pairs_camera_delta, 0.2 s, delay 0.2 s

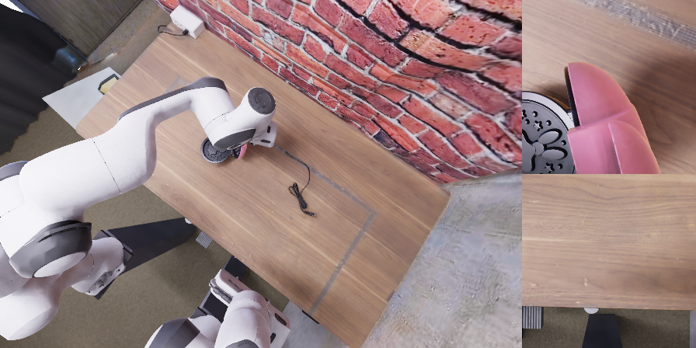R -25 311 561, 2 17 99, 82 56 -11, 78. L -67 -123 756, -25 16 96, 95 22 21, 68. Camera 899, 0 -14 -99

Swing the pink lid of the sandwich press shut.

L: position x=+5 y=-4 z=+6 rotation rx=+0.3 ry=+1.6 rz=+1.3 grip=+2
